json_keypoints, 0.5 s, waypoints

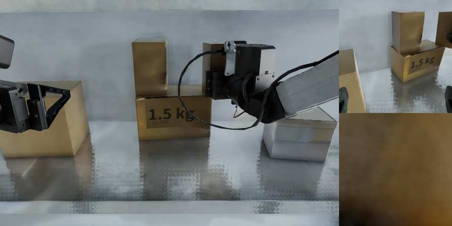R 477 -130 194, 99 10 -6, 10 -99 3, 79. L 235 235 237, 93 -36 -5, -36 -93 1, 98. Camera -160 4 369, 92 2 -40, 1 -100 -1
{"right": {"points": [358.0, -141.7, 201.2, 472.3, -80.7, 193.0, 482.2, -179.1, 195.8]}, "left": {"points": [123.5, 278.0, 243.4, 214.1, 179.8, 237.8, 256.5, 290.0, 237.1]}}

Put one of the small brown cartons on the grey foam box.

{"right": {"points": [330.0, -199.8, 220.2, 449.3, -154.4, 228.0, 450.2, -242.9, 226.4]}, "left": {"points": [123.5, 278.0, 243.4, 214.1, 179.8, 237.7, 256.5, 290.1, 237.0]}}
